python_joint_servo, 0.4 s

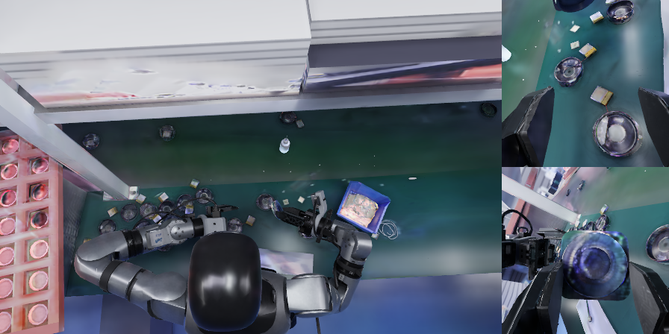R joints -5 -23 -37 -24 56 92 49, 212 -121 109, 44 87 -21, 36 -38 -85, 48. L joints -68 81 -94 -37 -38 -3 -3, 197 8 90, 21 -86 -47, -95 -6 -31, 63. Camera 6 -29 1000, 36 -1 -93, -4 -100 0
right.servo_j([-0.093, -0.394, -0.639, -0.412, 0.971, 1.609, 0.848])
right.gripper.move(0.048)
left.servo_j([-1.187, 1.412, -1.637, -0.647, -0.666, -0.052, -0.057])
left.gripper.move(0.063)

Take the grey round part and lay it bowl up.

right.servo_j([-0.146, -0.303, -0.450, -0.179, 1.113, 1.438, 0.805])
right.gripper.move(0.042)
left.servo_j([-0.929, 1.303, -1.539, -0.394, -0.539, -0.450, 0.038])
left.gripper.move(0.070)
